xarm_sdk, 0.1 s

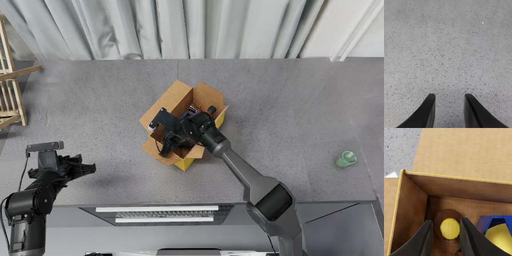R 379 69 93, 25 44 -87, 87 -49 0, 25. L 268 320 190, 70 5 -71, 8 -100 1, 24. Camera 6 -14 864, 47 0 -88, 0 -100 0
right.set_servo_cartesian([379.2, 69.5, 92.7, 180.0, -30.0, 60.7])
right.set_gripper_position(216)
left.set_servo_cartesian([267.6, 320.1, 189.7, 179.2, -44.7, 5.3])
left.set_gripper_position(209)

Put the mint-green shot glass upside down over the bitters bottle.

right.set_servo_cartesian([380.4, 68.1, 159.3, 177.0, -37.8, 61.8])
right.set_gripper_position(247)
left.set_servo_cartesian([276.9, 327.2, 179.9, 180.8, -42.8, 4.8])
left.set_gripper_position(206)
